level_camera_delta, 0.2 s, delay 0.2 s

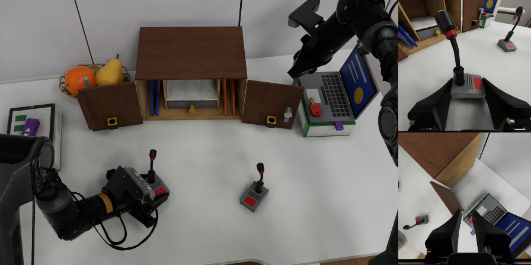R 224 676 634, -25 94 23, 69 0 73, 24. L -101 853 427, 69 48 54, 64 -4 -77, 58. Camera 869, 0 83 56, 100 0 0

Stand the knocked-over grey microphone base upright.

R500500500500500500499 L501498504502500498458
